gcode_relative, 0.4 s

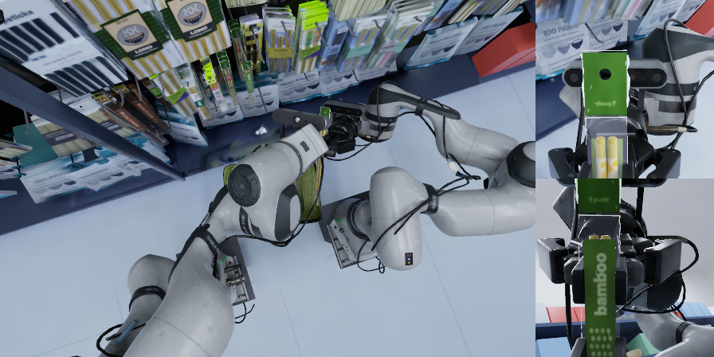R 223 -173 748, -37 67 64, 57 71 -41, 21. L 251 -174 787, 26 -64 -72, -58 -71 41, 22. Camera 98 29 1514, 13 -5 -99, -31 -95 1

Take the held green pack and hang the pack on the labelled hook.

T1 G91 G1 X1.0 Y-0.5 Z-0.6 A-0.2 B0.1 C-0.5 S42.4
T2 G91 G1 X0.0 Y-0.2 Z0.1 A0.0 B0.0 C0.0 S0.0
